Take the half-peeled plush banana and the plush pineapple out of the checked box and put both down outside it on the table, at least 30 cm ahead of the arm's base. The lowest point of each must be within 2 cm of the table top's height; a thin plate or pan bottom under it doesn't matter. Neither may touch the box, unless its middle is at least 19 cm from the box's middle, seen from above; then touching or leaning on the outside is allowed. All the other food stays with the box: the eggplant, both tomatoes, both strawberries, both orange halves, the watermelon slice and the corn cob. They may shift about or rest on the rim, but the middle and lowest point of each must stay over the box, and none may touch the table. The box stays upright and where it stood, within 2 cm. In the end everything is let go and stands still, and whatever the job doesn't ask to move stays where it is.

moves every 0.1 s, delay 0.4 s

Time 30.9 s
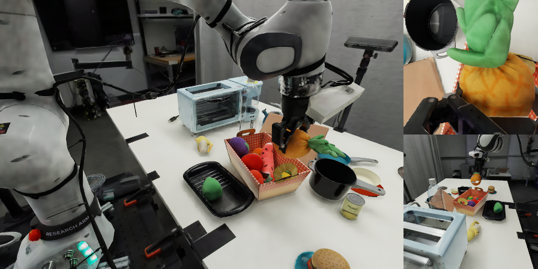C529 R562581365513598515416519449076e447467339

R519527467508495511490
R518534473508495511490
R517540478508495511490
R516543483509495511490
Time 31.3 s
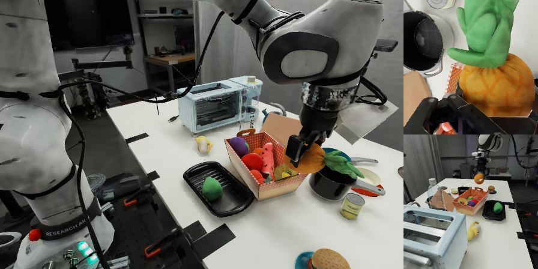C529 R564584353503598519416513447076e453469338

R514547490509495510490
R513547496509495508490
R512544501508496507490
R511533505508497505490
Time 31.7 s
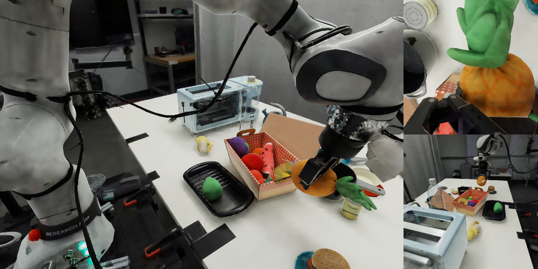C529 R566593343490597523416504445076e465476337

R510527506507497502490
R510521507507498500490
R508517507506498499490
R507514506506499498490
